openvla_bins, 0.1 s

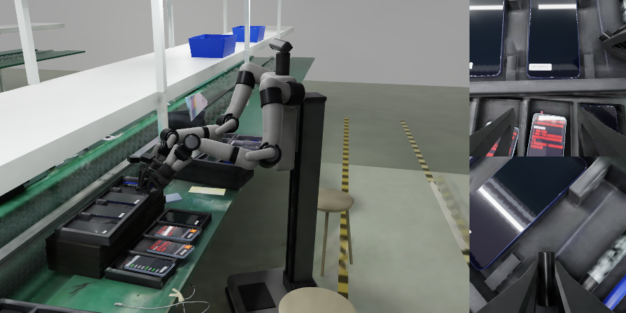R -387 128 1757, -47 88 -8, -50 -19 85, 15. L -313 124 1629, -61 68 41, 24 -33 91, 59. Base. Camera 883, 0 -94 -34

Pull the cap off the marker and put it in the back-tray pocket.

128 129 128 128 128 128 74 128 128 128 128 128 128 169 128 128 128
